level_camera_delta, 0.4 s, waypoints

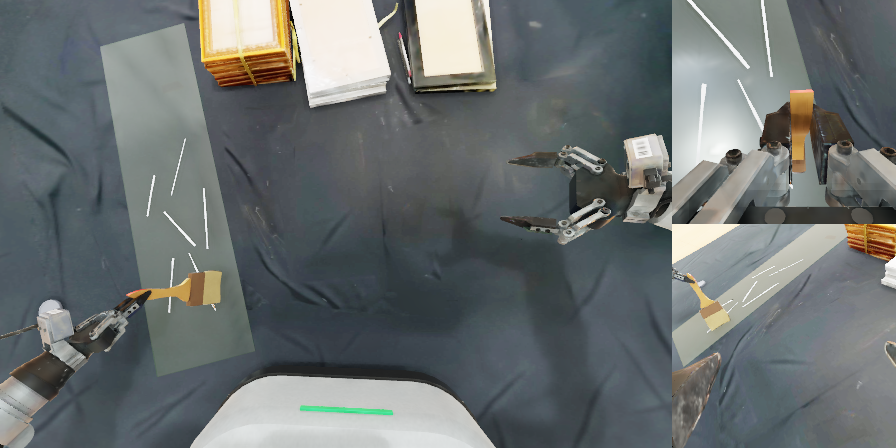R 233 393 97, -89 41 18, 32 31 89, 101. L -408 540 -81, 34 70 63, 90 -43 -1, 11. Camera 701, -4 99 11, 100 4 0

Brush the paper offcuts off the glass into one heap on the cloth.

R500500500500500500499 L442504493498499501489
